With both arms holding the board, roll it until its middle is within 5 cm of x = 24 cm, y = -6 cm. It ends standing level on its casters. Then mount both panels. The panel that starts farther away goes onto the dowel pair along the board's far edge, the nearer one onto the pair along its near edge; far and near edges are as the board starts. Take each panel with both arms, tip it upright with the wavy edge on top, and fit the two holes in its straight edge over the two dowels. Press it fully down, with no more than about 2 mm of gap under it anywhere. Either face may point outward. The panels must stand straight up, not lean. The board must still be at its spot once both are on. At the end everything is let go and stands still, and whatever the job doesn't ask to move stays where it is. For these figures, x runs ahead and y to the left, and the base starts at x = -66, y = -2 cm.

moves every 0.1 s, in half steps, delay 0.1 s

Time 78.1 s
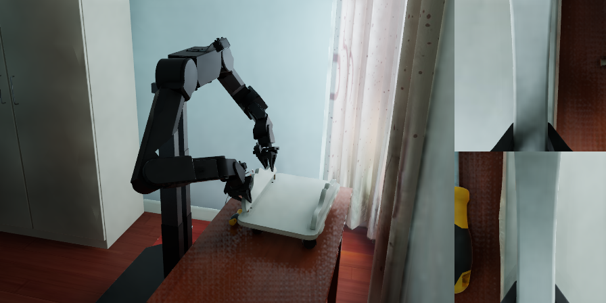C521 R521696629540587528589471465019e448638563 L546692695515590459411530535018e530629789

R499514490505500530490 L517512501512500525490
R499514490505500530490 L515516501512500525490
R497516490505498528490 L511518503512500524490e523508474
R497518490502498525490 L509520503511500522490e519508475
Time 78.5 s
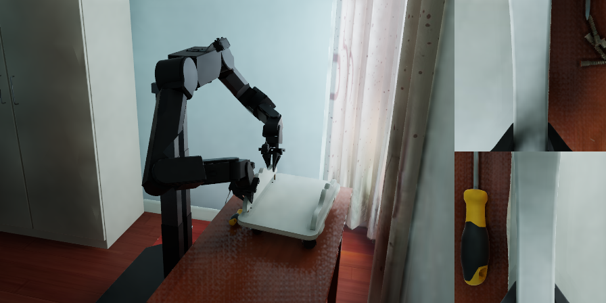C521 R522695629521591535593493464019e455638562 L547692694495594465407509536018e536629784

R493518492499500515490e512504505 L506520504508500512490
R492518494496500506490e499506504 L502522508505500503490
R487516498 L497522509
R483516499 L493522511
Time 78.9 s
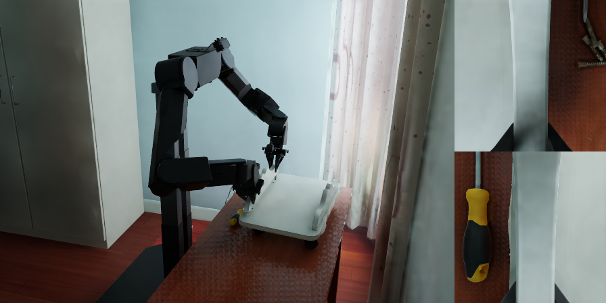C521 R524695628514592537593500464019e458638562 L549691693489594467407502537018e538629782

R483516499 L493522511505500503490
R483516499 L493520511505500503490
R485514499 L493520511505500503490
R485512499 L493520511
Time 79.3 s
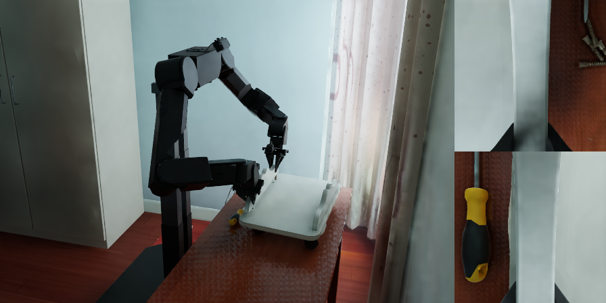C521 R524696628515592536593499464019e458638562 L549692693490594467407503537018e538629782

R485512499 L492520509
R487510498 L497518509
R487510498 L497518509
R487510498 L497518509
R487510498 L497518509
R487508500 L499518509
R487508500 L499516509
R487508500 L497518511
R487508500 L497518511
R489508499 L497518509
R489508499 L499516509
R489508499 L499516509
R489508499 L497518509
R489508499 L497518509
R489506499 L497516511
R489508499 L499516511
R489506499 L497518509
R488512502 L494524508
R487518504 L492530507
R487516506 L495530510
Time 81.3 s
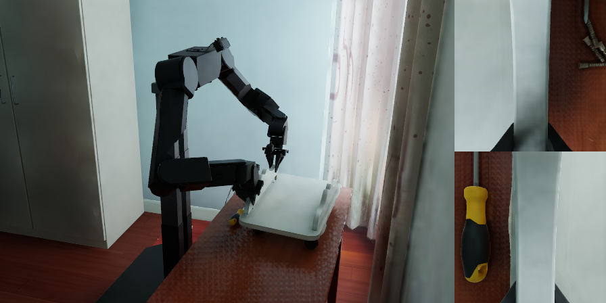C521 R523697628515592535593499463019e458639563 L549692693490594466407503537018e538629782

R486516509 L491536511505498503490
R485518511 L489540512506498505490
R483516514 L487542512506498506490
R484516516 L484546516508498506490
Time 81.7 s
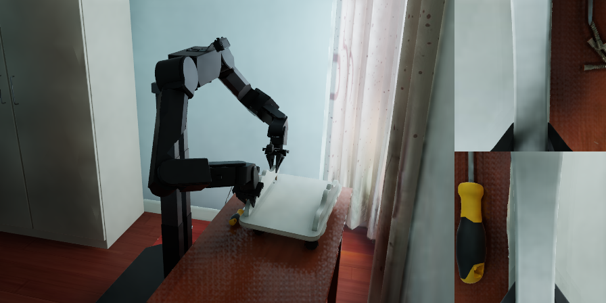C521 R523699627515593534593499463019e458639563 L550692692491593465407505537018e538630781

R482520516499496504490 L484552516508496506490
R480520517499496504490 L482554516508496506490
R478520515500496506490 L480554517509496508490
R476522516502496508490 L479554519511496509490
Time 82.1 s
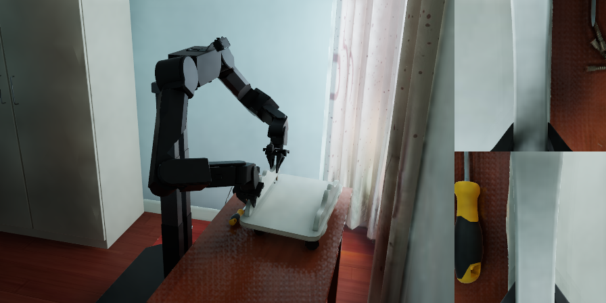C521 R524699627516593533593497463019e458639563 L550692692492593463407507537018e538630781

R476522516502496508490 L479552519511496509490
R476522516502496508490 L479552519511496509490
R476520516502496508490 L479552519511496509490
R476520516502496508490 L479552519511496509490
R476520516502496508490 L479552519511496509490
R476520516502496508490 L479552519511496509490
R476520516502496508490 L479552519511496509490
R476522516502496508490 L479552519511496509490
R476520518502496508490 L479552519511496509490
R476520516502496508490 L479552519511496509490
R476520516502496508490 L479552519511496509490
R500500500500500500490 L500500500500500500490 B500500500
hold
R499500504 L501494502
R499500504 L496496499
R499500504 L497498499
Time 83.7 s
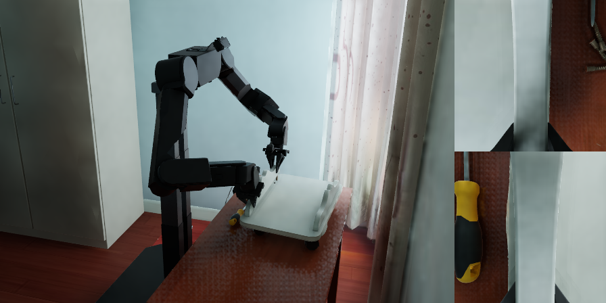C521 R524699627516593533593497463019e458639563 L550692692491593464407506537018e538630781

R499500504
R499500504
R499496504 L499492498
R499494504503500503490 L501488497501502502490
R501492504503502503490 L507490496501504504490
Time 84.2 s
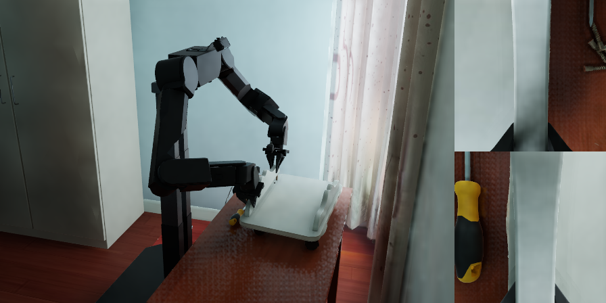C521 R524698627515593533593498463019e458639563 L550691692491593464407505537018e538630781

R506494500501504504490 L514492491499506504490
R506494500 L512496492
R510496499 L506496494
R508496500 L505496496
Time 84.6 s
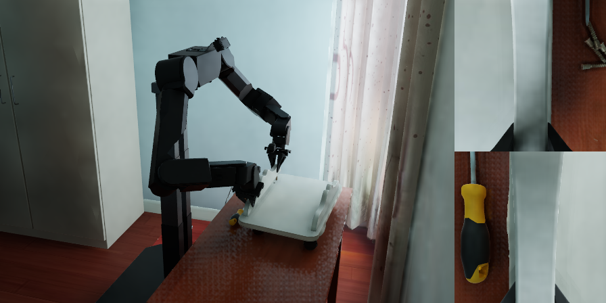C521 R523698627513593534592502461019e458639563 L551691692487593466408502539018e540629780

R508494500 L505496496
R508496500 L505496494
R508496500 L505496496
R504498501 L503498497
hold
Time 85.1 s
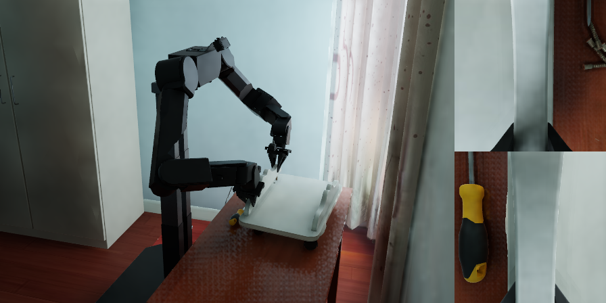C521 R524698627513593534592501461019e459639563 L551691692487593465408502539018e540629780

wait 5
L496502499
R501500502500498500490 L494502500
L494506500498498501490
R501502502498498501490 L494510502
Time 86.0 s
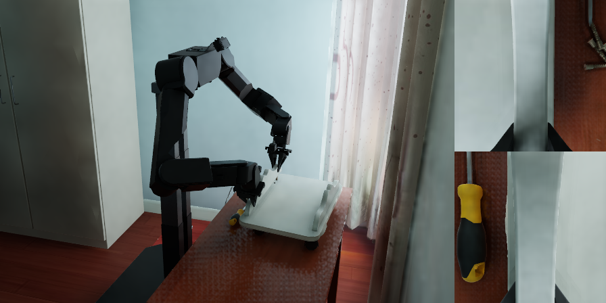C521 R524698627513593533592501461019e459639563 L552690691488593465408502539018e540629780

R497502505496498501490 L495512504496500501490
R497502505 L495514504
R498500507498498501490 L495514506497498503490
R500500506496498501490 L495518506
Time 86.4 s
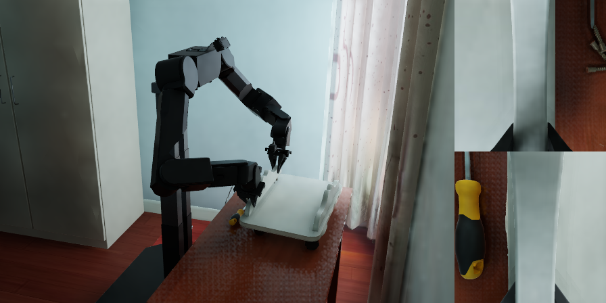C521 R524698626512594531592501461019e460639563 L551692691487592462408503539018e540629780

R500500508 L497512505
R501498504 L499506504
L499506503
L499506503
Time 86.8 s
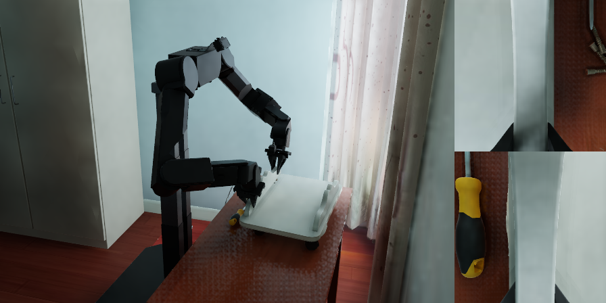C521 R524698626512595530592501462019e460639564 L551693691487591461408503539018e539629780

L499506503
L499506504
L499506503
L499506503
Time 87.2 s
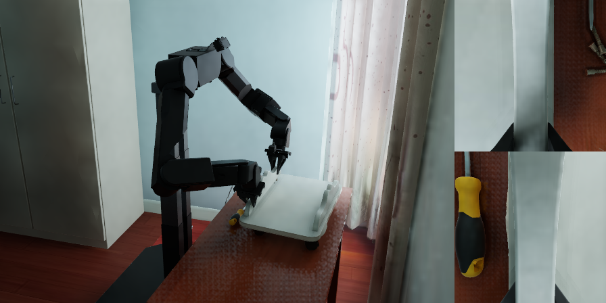C521 R524698626512595530592501462019e460639564 L551693691487591461408503538018e539630780

L501504502
L501504502
L501504502
L501504502
L501504502
L501504502
L501504502
L501504502
hold
R501504502498500501490 L501510502496500501490
R499506503496500501490 L499518503
R499508503 L499518504497500503490
R498510501499502503490 L499518503
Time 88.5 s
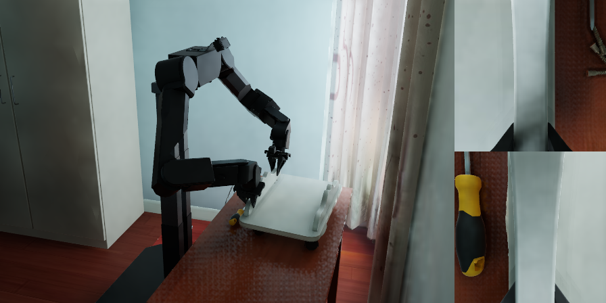C521 R524699627511595528592501462019e461640564 L551695691486590459408503538018e538630781

R498510501 L499516503
R498512501498500501490 L499516503498500501490
R497514503 L499518504
R495516504 L497518505
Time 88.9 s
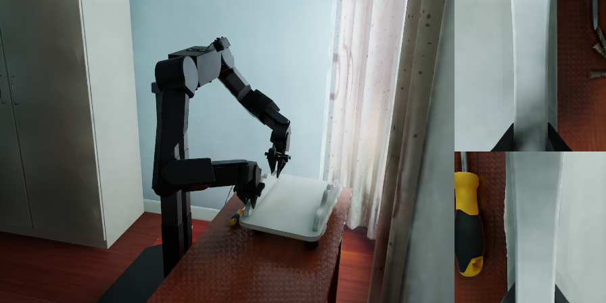C521 R524699626511596526592500462019e461640564 L551697691486589458408504539018e538631780

R495516504 L497516505
R492516502 L494516508
R490514503 L494516506
R490514503 L494516506
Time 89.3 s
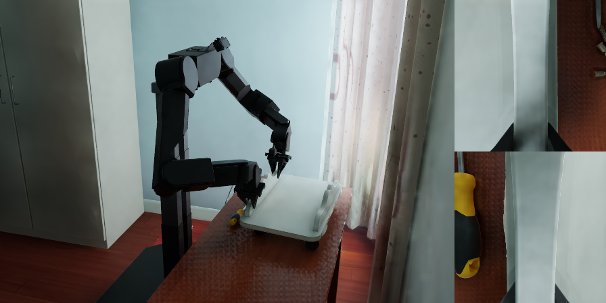C521 R524699626512596526592499462019e461640564 L552697691487589457408505539018e538631780

R490514503 L492516507
R491514505 L494516506
R492514502 L492516507
R490514503 L492516507
R490514503 L492516507
R492514502 L492516507
R490514503 L492516507
R490514503 L492516507
R490514503 L492516507
R490514503 L492516507
R490514503499500504527 L492516507501500504528
R490514503499500504527 L492516507501500504528
R493512504501502504523 L490514507501500504523
R504500499502502499505 L482500495499502504505
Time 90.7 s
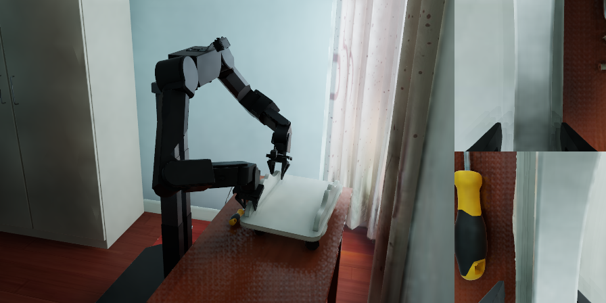C521 R522702627509596526593501463042e461641565 L553700693488590458407504537042e537631780

R507496496 L486498494
R505498496 L487498493
R503498497 L492498494
R501460497499502498505 L493460498
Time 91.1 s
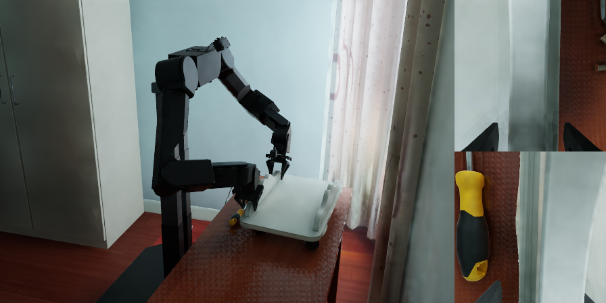C521 R522702627509596526593502463044e461640565 L552700693487590458407503537044e537631781

R499420496499500498505 L494420500
R486400496500496485507 L494408521498504488508
R474406485499496475505 L501414544499500477508
R443422478497498471507 L481428565500500473508
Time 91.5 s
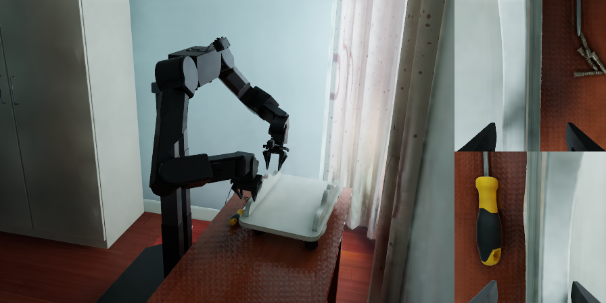C521 R520690627512596526592499461050e457636562 L549687694488590458407505537049e536626786

R418438480498496473505 L461440575500502473505
R405438479498494473507e398410457 L452444582500504475507
R413436477497496470505 L458440580502504472505
R440458490498496486500 L471460547502502485500
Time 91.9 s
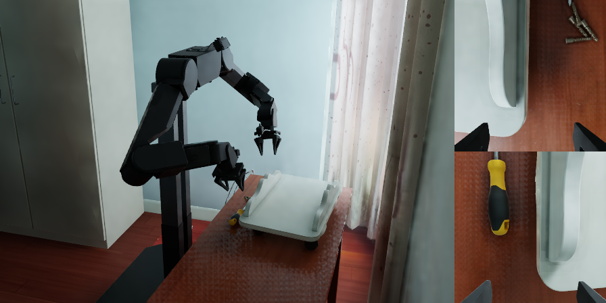C521 R507678621532592523590478461058e440624554 L544676709506591458410523537058e528612800

R470480505 L482480516
R509488510 L501494491
R508492504 L504496492
R507494502 L502496493
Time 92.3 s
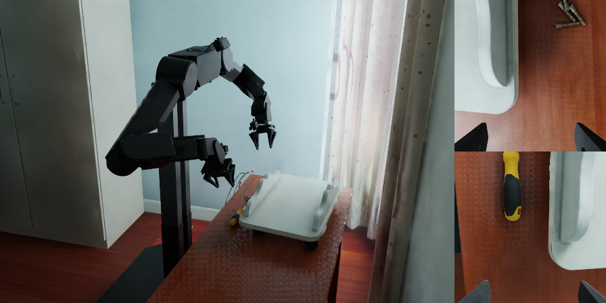C521 R500675620533591523590476463059e434615551 L541673714509591460411526538060e524604805

R508494504 L502496493
R508494504 L503496495
R505494503 L503498497
R504496501
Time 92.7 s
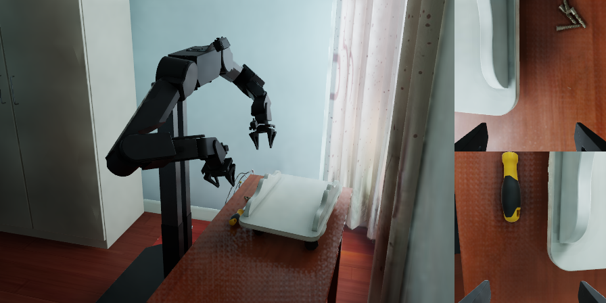C521 R501675620534591523590476463059e434616551 L541673713509591459411526538060e524605805

hold
hold
hold
hold
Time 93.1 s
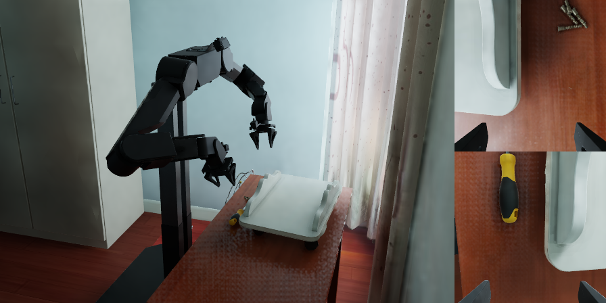C521 R501674620535591523590475463059e434616551 L541672713509591459411526538060e524605805

hold
hold
hold
hold
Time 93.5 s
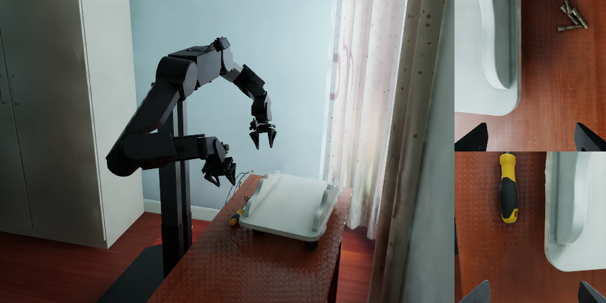C521 R501674620535591523590475463059e434616551 L541672713509591459411526538060e525605805

hold
hold
hold
hold
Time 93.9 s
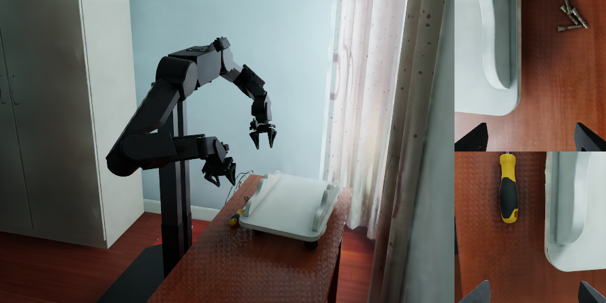C521 R501674620535591523590475463059e434616551 L541672713509591459411526538060e525605805

hold
hold
hold
hold
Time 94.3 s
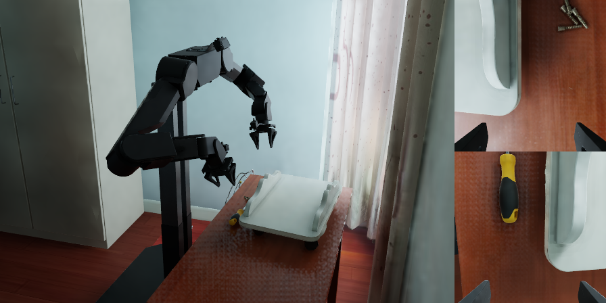C521 R501674620535591523590475463059e434616551 L541672713509591459411526538060e525605805

done
